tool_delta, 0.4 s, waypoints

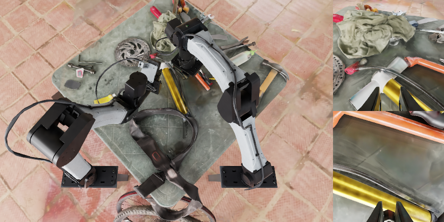R 77 723 402, 6 100 -1, 77 -6 -63, 14. L -40 713 414, 42 34 84, 90 -2 -44, 21. Camera 828, 0 95 32, 100 0 0

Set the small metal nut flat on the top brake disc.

R502498476506505504486 L511586460474520510501
